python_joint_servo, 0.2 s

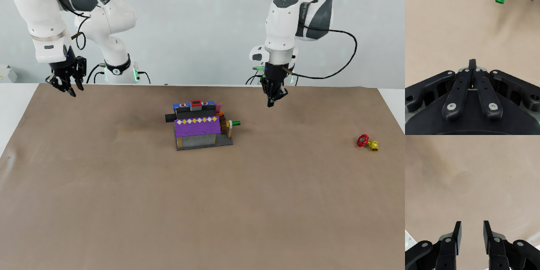R joints 24 -24 -21 -129 -10 108 -51, 441 -414 252, 0 -1 -100, 86 -51 1, 32. L joints -18 -26 -11 -146 6 132 39, 414 245 170, 22 7 -97, -90 -38 -23, 0. Camera 1073 -34 853, -60 3 -80, 2 100 3
right.servo_j([0.411, -0.414, -0.374, -2.253, -0.177, 1.876, -0.891])
right.gripper.move(0.032)
left.servo_j([-0.313, -0.454, -0.194, -2.555, 0.101, 2.300, 0.679])
left.gripper.move(0.000)

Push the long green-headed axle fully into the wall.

right.gripper.move(0.031)
left.servo_j([-0.292, -0.569, -0.078, -2.496, 0.022, 2.073, 0.696])
